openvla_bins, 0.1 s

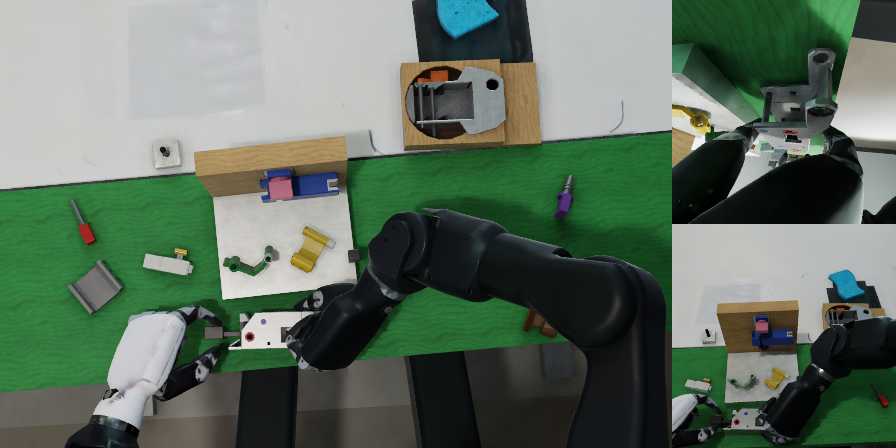R -44 129 1184, -70 -5 72, -9 100 -1, 44, tips 6 90 174, 8 152 188, -6 94 121, -25 98 124, -43 98 120. L -146 139 1164, 72 3 70, -4 -100 8, 24, tips 4 118 162, 5 166 168, 14 113 108, 34 116 106, 51 119 104. Camera 1218, 0 -13 -99

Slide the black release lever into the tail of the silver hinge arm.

128 128 128 128 128 128 0 128 128 128 128 128 128 128 128 128 128 128 128 128 128 128 128 128 128 128 128 128 84 128 128 128 128 128 128 128 128 128 128 128 128 128 128 128
